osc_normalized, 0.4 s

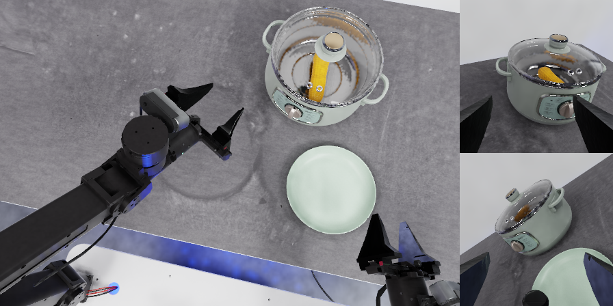R 235 -256 199, 95 22 -21, 5 -78 -62, 88. L 390 66 221, 82 -54 -22, -53 -84 10, 73. Camera 141 3 806, 26 5 -96, 20 -98 0

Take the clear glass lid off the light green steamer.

[0.000, 0.000, 0.000, 0.000, 0.000, 0.000, -1.00, 0.234, -0.254, 0.008, 0.061, -0.022, -0.047, -0.63]
